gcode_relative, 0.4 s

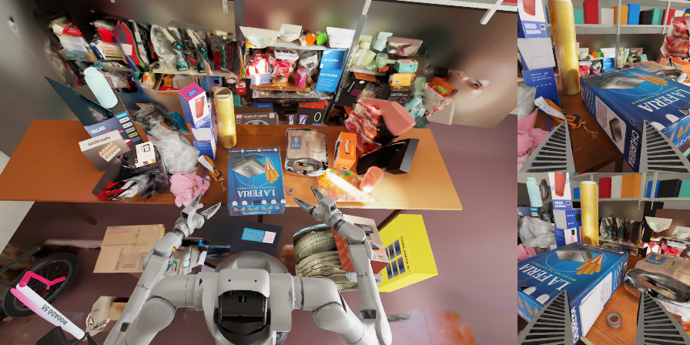R 510 -261 198, 77 54 -34, 57 -82 0, 99. L 470 208 183, 84 -41 -34, -44 -90 1, 99. Camera -113 -27 1400, 53 0 -85, 2 -100 2

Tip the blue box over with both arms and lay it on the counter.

M2
